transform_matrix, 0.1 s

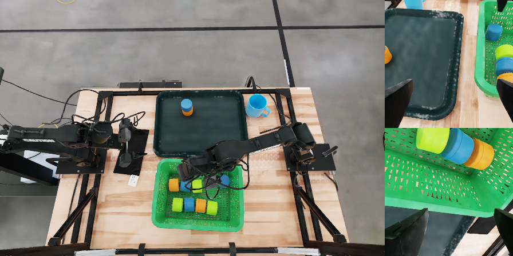R -74 4 176, 15 39 -91, -36 88 32, 61. L 18 201 197, 10 -83 -54, -99 -12 0, 80. Camera -301 4 1036, 42 1 -91, -1 -100 -1
right matrix: -0.920 -0.363 0.146 -0.074 -0.285 0.876 0.388 0.004 -0.269 0.316 -0.910 0.176; gripper: 0.061
left matrix: 0.062 -0.993 0.104 0.018 -0.537 -0.122 -0.834 0.201 0.841 -0.004 -0.541 0.197; gripper: 0.080

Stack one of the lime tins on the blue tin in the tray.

right matrix: -0.778 -0.603 0.173 -0.102 -0.530 0.780 0.333 -0.020 -0.336 0.168 -0.927 0.190; gripper: 0.062
left matrix: 0.062 -0.993 0.103 0.018 -0.538 -0.120 -0.835 0.201 0.841 -0.003 -0.541 0.197
